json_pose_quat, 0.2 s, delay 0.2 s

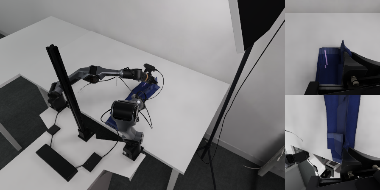R 146 -136 57, 13 52 -84, -4 -85 -53, 12. L 463 -130 83, 71 -9 -70, -10 -99 3, 12. Camera -423 -622 1002, 58 37 -73, 55 -83 1
{"right": {"position": [0.146, -0.136, 0.057], "rotation": [0.275, -0.959, 0.039, -0.059], "gripper": 0.012}, "left": {"position": [0.463, -0.130, 0.083], "rotation": [0.034, 0.922, -0.039, 0.385], "gripper": 0.012}}

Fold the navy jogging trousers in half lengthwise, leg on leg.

{"right": {"position": [0.151, -0.135, 0.053], "rotation": [0.280, -0.957, 0.038, -0.069], "gripper": 0.000}, "left": {"position": [0.463, -0.131, 0.072], "rotation": [0.031, 0.923, -0.026, 0.382], "gripper": 0.000}}
